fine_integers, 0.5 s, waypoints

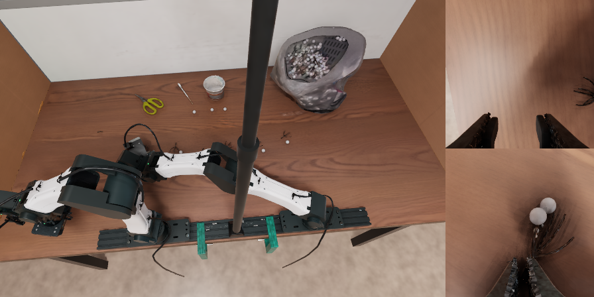R 290 325 14, 66 31 -68, 46 -89 4, 4. L 45 551 86, 5 33 -94, 99 -15 0, 27. Camera -199 43 879, 51 -3 -86, -8 -100 -2
28954,32510,1367,-26646,-6698,-11737,378,4514,55138,8609,-21885,-18882,-3759,2720

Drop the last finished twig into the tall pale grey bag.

29251,31924,4353,-26448,-6584,-11817,38,4510,55129,8609,-21873,-18875,-3738,2674
